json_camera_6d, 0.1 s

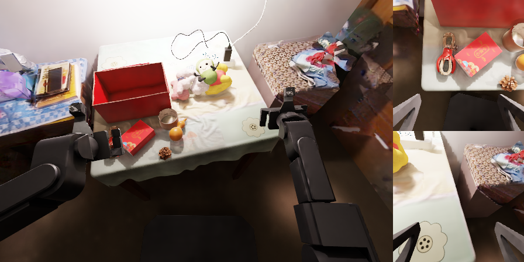R 295 -77 640, 10 -46 88, 99 -6 -14, 99. L -268 41 496, -11 1 99, 98 -19 11, 99. Base. Camera 621, 1 -50 -86
{"right": {"position": [0.295, -0.077, 0.640], "rotation": [-0.116, -0.886, -0.448, 0.988, -0.059, -0.139], "gripper": 0.099}, "left": {"position": [-0.268, 0.041, 0.496], "rotation": [-0.189, -0.982, -0.008, 0.976, -0.188, 0.109], "gripper": 0.099}, "base": [0.000, 0.000, 0.000]}

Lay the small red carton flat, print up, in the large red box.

{"right": {"position": [0.296, -0.077, 0.640], "rotation": [-0.116, -0.886, -0.448, 0.988, -0.059, -0.139], "gripper": 0.099}, "left": {"position": [-0.268, 0.041, 0.496], "rotation": [-0.190, -0.982, -0.009, 0.976, -0.189, 0.110], "gripper": 0.099}, "base": [0.010, -0.001, -0.007]}
